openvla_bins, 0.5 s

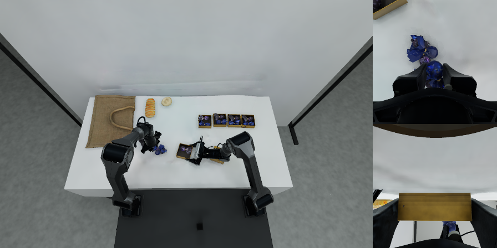R 20 175 1182, -85 3 53, -25 85 -46, 85. L -189 137 1121, 3 51 86, -61 69 -38, 27. Camera 1141, 0 -48 -88

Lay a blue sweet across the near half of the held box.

128 128 128 128 128 128 211 129 128 129 129 128 128 54
